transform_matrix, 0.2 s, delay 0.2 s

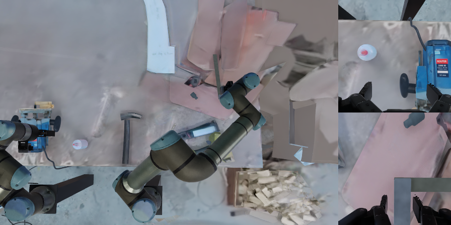R 601 -752 77, -2 14 -99, 99 10 -1, 44. L 365 196 247, 0 0 -100, -1 100 0, 87. Camera 315 -424 1397, 14 0 -99, 1 -100 0
right matrix: -0.101 0.995 -0.023 0.601 0.985 0.103 0.139 -0.752 0.141 -0.009 -0.990 0.077; gripper: 0.044
left matrix: -1.000 -0.005 0.001 0.365 -0.005 1.000 0.003 0.196 -0.001 0.003 -1.000 0.247; gripper: 0.087

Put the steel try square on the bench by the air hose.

right matrix: -0.101 0.995 -0.023 0.600 0.985 0.103 0.140 -0.751 0.141 -0.009 -0.990 0.072
left matrix: -1.000 -0.005 0.002 0.365 -0.005 1.000 0.002 0.196 -0.002 0.002 -1.000 0.247
